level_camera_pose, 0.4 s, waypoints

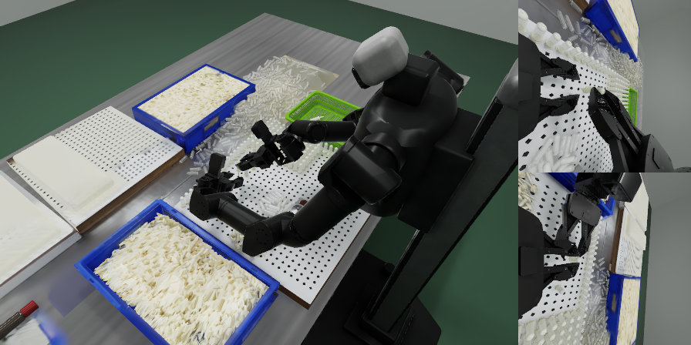R -74 965 951, -71 63 32, 41 0 91, 13. L -87 1029 945, 40 50 76, 89 0 -46, 35. Camera 1075, 0 73 69, 100 0 0
R482741488429563532541500591013 L478757486540550576589500454035

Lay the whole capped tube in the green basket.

R481724488428562532541500591004 L474747479541550577588500453036
